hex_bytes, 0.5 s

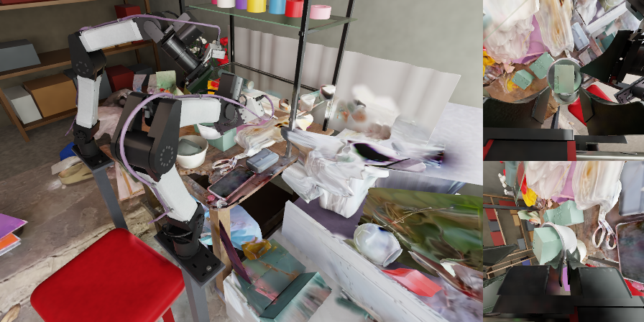R -67 462 803, 5 57 82, 37 75 -54, 6. L -121 381 858, 62 78 9, 15 0 -99, 63. Camera 881, 0 61 79, 100 0 0

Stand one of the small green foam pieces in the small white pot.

81281B7ED7FB816807FFF7F07F780680C7F17FB493
